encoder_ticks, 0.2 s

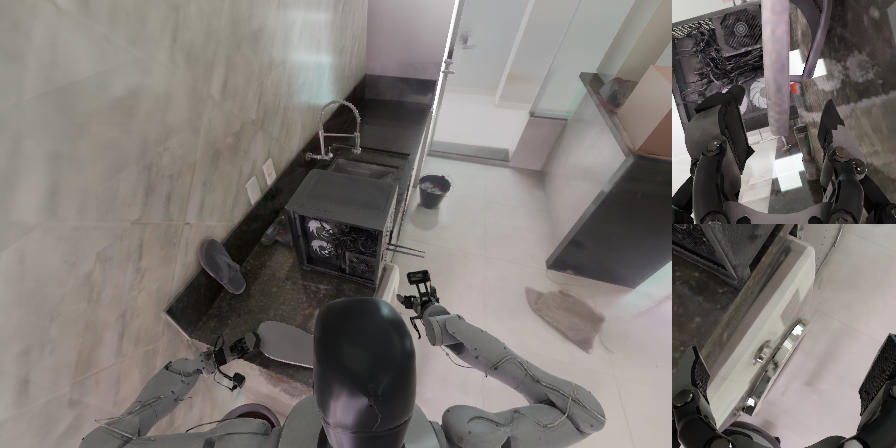R joints -36 -13 44 -135 -15 47 44, 461 -249 177, 82 11 -56, 13 -99 0, 120. L joints 80 -3 -47 -90 113 45 48, 354 328 73, 44 -88 -19, 7 25 -97, 53. Camera -79 19 1103, 70 0 -71, -4 -100 -4
1640,1899,2545,511,1882,2583,2547,120,2957,2016,1515,1020,3331,2560,2596,53

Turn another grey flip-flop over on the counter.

1640,1899,2545,511,1882,2583,2547,121,2937,1981,1503,998,3377,2521,2561,52
